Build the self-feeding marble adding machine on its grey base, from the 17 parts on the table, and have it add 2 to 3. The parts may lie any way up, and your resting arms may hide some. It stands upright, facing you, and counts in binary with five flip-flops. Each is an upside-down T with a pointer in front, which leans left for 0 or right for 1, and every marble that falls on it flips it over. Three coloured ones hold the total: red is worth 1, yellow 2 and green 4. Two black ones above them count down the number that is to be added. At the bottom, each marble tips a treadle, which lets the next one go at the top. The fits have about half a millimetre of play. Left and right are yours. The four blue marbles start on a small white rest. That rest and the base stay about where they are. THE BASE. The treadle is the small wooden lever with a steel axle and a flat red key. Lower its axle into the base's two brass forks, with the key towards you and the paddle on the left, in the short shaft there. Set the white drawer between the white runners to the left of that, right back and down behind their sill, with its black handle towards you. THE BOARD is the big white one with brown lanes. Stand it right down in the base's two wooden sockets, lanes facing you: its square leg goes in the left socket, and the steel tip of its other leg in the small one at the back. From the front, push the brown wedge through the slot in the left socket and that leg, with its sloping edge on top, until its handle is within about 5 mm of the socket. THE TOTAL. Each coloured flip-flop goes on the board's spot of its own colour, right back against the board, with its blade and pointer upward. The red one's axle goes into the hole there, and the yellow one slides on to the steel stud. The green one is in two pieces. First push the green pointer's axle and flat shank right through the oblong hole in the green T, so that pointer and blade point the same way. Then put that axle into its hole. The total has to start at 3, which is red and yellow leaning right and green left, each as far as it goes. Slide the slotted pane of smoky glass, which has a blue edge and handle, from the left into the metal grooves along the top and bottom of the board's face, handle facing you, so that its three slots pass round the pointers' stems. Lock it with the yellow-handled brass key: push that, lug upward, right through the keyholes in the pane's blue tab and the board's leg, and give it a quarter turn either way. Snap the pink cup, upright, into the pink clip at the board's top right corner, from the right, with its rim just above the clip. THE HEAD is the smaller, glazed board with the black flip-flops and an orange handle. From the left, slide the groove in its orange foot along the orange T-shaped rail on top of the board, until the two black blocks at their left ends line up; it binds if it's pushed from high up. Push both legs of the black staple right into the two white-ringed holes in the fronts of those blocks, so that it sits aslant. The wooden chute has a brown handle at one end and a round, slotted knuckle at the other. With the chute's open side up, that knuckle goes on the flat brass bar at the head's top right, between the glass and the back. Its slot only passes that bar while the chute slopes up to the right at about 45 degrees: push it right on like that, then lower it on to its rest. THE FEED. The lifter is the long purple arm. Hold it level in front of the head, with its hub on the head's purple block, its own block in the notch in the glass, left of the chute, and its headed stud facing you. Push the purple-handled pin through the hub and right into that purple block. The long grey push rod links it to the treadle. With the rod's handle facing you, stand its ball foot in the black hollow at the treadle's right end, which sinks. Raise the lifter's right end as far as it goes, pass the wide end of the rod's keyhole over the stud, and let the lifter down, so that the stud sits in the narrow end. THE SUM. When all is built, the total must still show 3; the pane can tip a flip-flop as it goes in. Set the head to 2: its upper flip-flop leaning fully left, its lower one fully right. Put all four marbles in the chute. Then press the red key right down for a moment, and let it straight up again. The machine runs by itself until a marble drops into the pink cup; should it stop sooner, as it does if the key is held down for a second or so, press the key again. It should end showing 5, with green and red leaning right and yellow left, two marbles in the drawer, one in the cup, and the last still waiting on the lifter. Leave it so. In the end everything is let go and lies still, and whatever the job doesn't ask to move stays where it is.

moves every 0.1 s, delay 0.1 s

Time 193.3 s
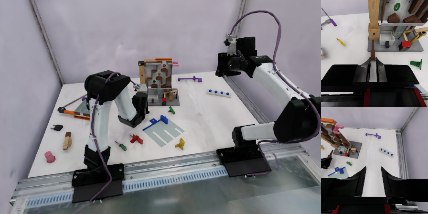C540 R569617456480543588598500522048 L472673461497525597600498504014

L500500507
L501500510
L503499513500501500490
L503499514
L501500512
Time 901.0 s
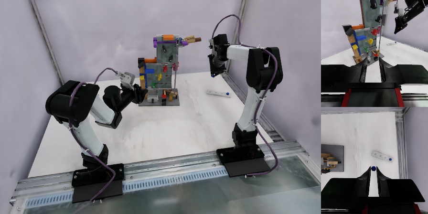C540 R569639492500568574599491508016 L477634446555483582583497444036

R483441462515494496490
R484438466516494496490
R480438483515494496490
R477438499515494496490
R474432509515495498490
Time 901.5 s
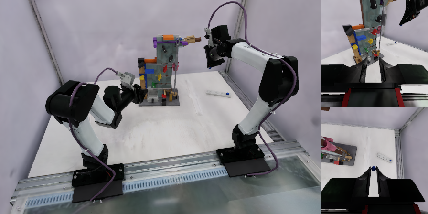C540 R557616480491553585597486518016 L477634446555483582583497444036

R473431510516495499490
R474434504515495499490
R476437499515495499490
R477436496515495499490
R477435494515495500490
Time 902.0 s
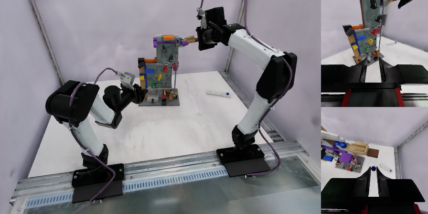C540 R545595483483538591596485524016 L477634446555483582583497444036

R477434491515495501490
R477433489515496502490
R485458501511498501490
R493481512507499500490
R501502521504501499490
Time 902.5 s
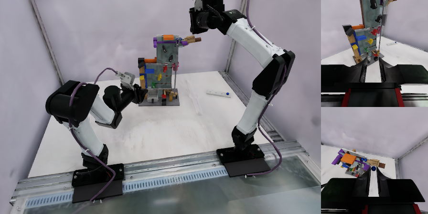C540 R532574480474523594594484530016 L477634446555483582583497444036

R501505523503501499490
R501501520505500501490
R500495516506499502490
R500491511506498502490
R500489511506499503490
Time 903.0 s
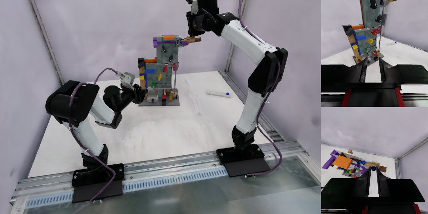C540 R532579487476525594594483529016 L477634446555483582583497444036

R500489511506499503490
R501488512506500503490
R501487513506500503490
R501486511506500503490
R502484508507500504490
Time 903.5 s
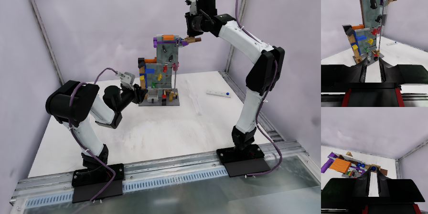C540 R531581490476525594594483529016 L477634446555483582583497444036

R503480504507499504490
R504477502508499504490
R504479501507499504490
R504479501507500503490
R504482500506500503490
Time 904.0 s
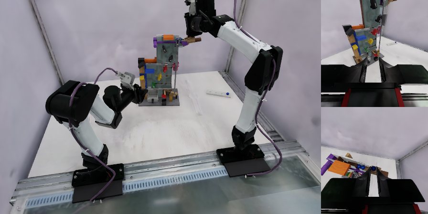C540 R530581492476524594594484529016 L477634446555483582583497444036

R504485498505500502490
R503488497503500501490
R503491496
R503495496
R501497497
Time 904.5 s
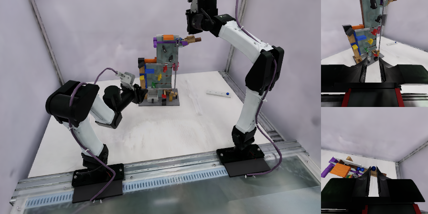C540 R531578492475519595595484528016 L477634446555483582583497444036

R501499498
hold
hold
hold
R500505500
R500509500
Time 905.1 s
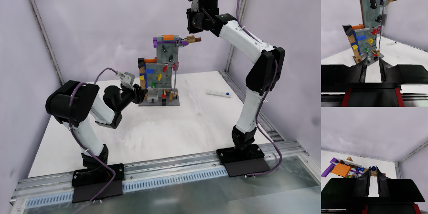C540 R531576492475518595595485528016 L477634446555483582583497444036

R500513500
R500516500
R499515501
R498513502
R498513502
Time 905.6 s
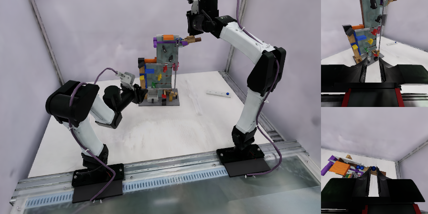C540 R532579491475519595595484528016 L477634446555483582583497444036

R498512502
R498509501
R498506502
R498505502
R499505502
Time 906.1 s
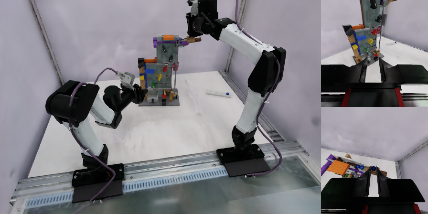C540 R532581491475519595595484528016 L477634446555483582583497444036

R499506501
R499506501
R499504501
hold
hold
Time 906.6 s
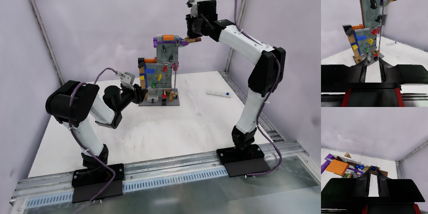C540 R531582492475519595595484528016 L477634446555483582583497444036

R500500500500499500514
R500500500500499500513
R500501499500499499512
hold
hold
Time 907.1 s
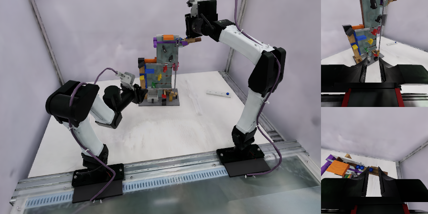C540 R531582492475518595595484528028 L477634446555483582583497444036

hold
R499502500
hold
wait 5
R497493495498501500500
R493485490496502500500
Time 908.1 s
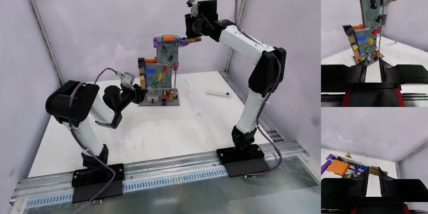C540 R531582491475518595594484529028 L477634446555483582583497444036

R495467478496502500500
R496455469497502500500
R506458459495503499500
R515466454493505497500
R528496469487508493500
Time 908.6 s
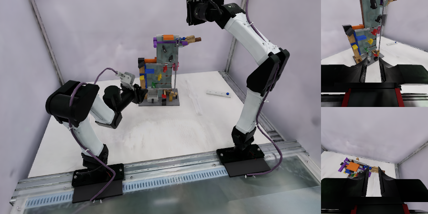C540 R530561480472514595594485530028 L477634446555483582583497444036

R537522485482510490500
R538542500480510488500
R536552512480510488500
R532551517483508491500
R527546518487506493500
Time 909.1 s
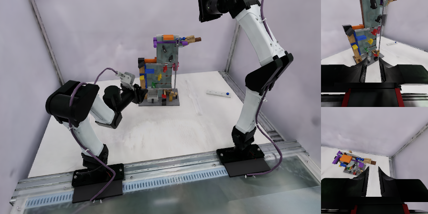C540 R545563476484528595596481522028 L477634446555483582583497444036

R525545518488504494500
R524538515490503497500
R525529514493503499500
R518516510497503500500
R518516509497503501500
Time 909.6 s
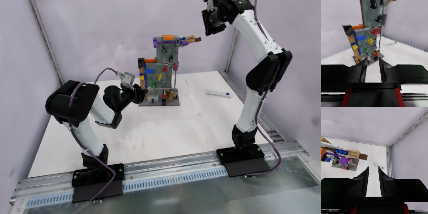C540 R554581483492545589595477519028 L477634446555483582583497444036

R519519510497503501500
R525526512495504501500
R521520510496503501500
R519520509496503501500
R519521508496502502500
